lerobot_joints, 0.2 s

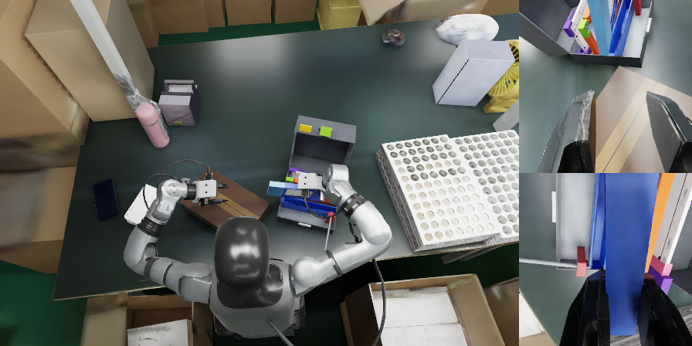R joints -108 -91 91 -16 30 42 68, 283 -228 204, 19 6 -98, 97 -16 18, 17. L joints -54 75 -22 -15 -41 24 -65, 278 78 237, 15 -82 -55, -95 2 -30, 36. Camera -131 -30 1120, 47 0 -88, -5 -100 -2
{"right_j1.pos": -108.0, "right_j2.pos": -90.5, "right_j3.pos": 90.8, "right_j4.pos": -15.7, "right_j5.pos": 30.1, "right_j6.pos": 42.0, "right_j7.pos": 67.6, "right_grip.pos": 21, "left_j1.pos": -53.8, "left_j2.pos": 74.7, "left_j3.pos": -22.3, "left_j4.pos": -15.5, "left_j5.pos": -41.3, "left_j6.pos": 24.4, "left_j7.pos": -64.6, "left_grip.pos": 46}

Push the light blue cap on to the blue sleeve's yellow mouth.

{"right_j1.pos": -106.5, "right_j2.pos": -91.7, "right_j3.pos": 92.0, "right_j4.pos": -10.9, "right_j5.pos": 29.1, "right_j6.pos": 36.9, "right_j7.pos": 70.2, "right_grip.pos": 0, "left_j1.pos": -53.8, "left_j2.pos": 74.7, "left_j3.pos": -22.3, "left_j4.pos": -15.5, "left_j5.pos": -41.3, "left_j6.pos": 24.4, "left_j7.pos": -64.6, "left_grip.pos": 46}
